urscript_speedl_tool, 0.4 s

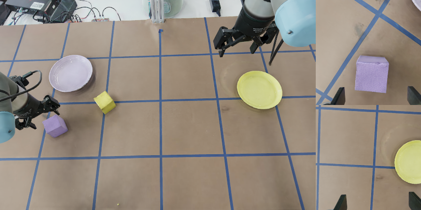R 209 492 385, -1 100 6, 100 0 10, 88. L -438 691 258, 0 100 0, 81 0 58, 88. Camera 795, -4 91 41, 100 4 0

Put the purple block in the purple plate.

speedl(in_tool([0.000, 0.000, 0.000, 0.00, 0.00, 0.00]), a=5) # right
rq_move(0) # right
speedl(in_tool([0.000, -0.001, 0.001, 0.00, 0.00, 0.00]), a=5) # left
rq_move(0) # left
